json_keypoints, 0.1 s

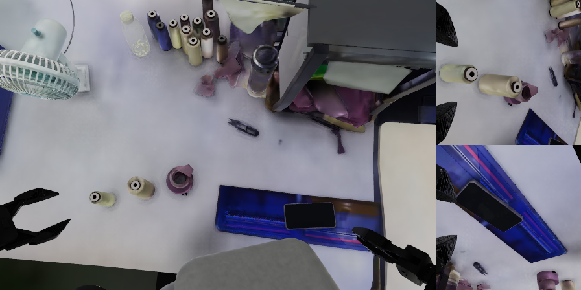R 186 -329 137, 41 59 -69, 40 57 72, 42. L 195 430 182, 44 -63 -64, -82 -57 0, 69. Camera 182 38 980, 25 2 -97, 8 -100 0
{"right": {"points": [136.7, -400.5, 219.4, 174.2, -346.8, 114.2, 198.6, -311.9, 158.8]}, "left": {"points": [142.8, 505.1, 259.4, 158.7, 404.4, 182.0, 232.0, 455.4, 182.1]}}

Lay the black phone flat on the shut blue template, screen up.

{"right": {"points": [137.1, -401.1, 223.9, 174.4, -348.4, 118.1, 199.3, -312.9, 162.9]}, "left": {"points": [142.8, 505.2, 259.4, 158.3, 404.1, 182.0, 232.3, 455.6, 182.1]}}
